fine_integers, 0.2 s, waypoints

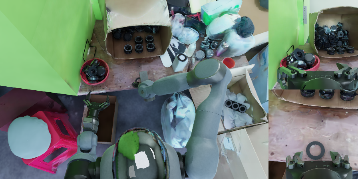R 515 -53 34, 49 8 -87, 15 -99 0, 74. L 421 198 156, 96 -17 -24, -18 -98 0, 103. Camera 33 9 1257, 33 -1 -94, -7 -100 -1
51462,-5306,3445,-29897,-2299,-7970,7354,42137,19783,15563,23831,-2149,18672,10320

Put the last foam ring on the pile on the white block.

51631,-5119,3586,-29846,-2274,-8035,7440,42137,19783,15563,23831,-2149,18672,10320
